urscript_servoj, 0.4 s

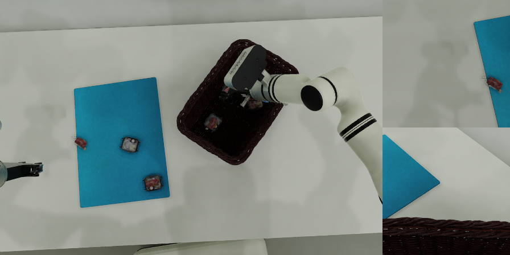R joints 42 103 -108 -62 56 52 -32, 478 -120 73, 41 40 -82, 75 -66 5, 37. L joints -24 -49 125 109 -74 -60 -34, 319 338 170, 25 -5 -97, -17 -98 0, 28. Camera 158 14 912, 26 -3 -96, -13 -99 0
servoj([0.7286, 1.8013, -1.8877, -1.0776, 0.9771, 0.9093, -0.5561]) # right
rq_move(96) # right
servoj([-0.4172, -0.8602, 2.1825, 1.8979, -1.2948, -1.0492, -0.5891]) # left
rq_move(134) # left

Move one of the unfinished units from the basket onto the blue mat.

servoj([0.7165, 1.7569, -1.9086, -1.3908, 0.9470, 1.0910, -0.4063]) # right
rq_move(145) # right
rq_move(138) # left
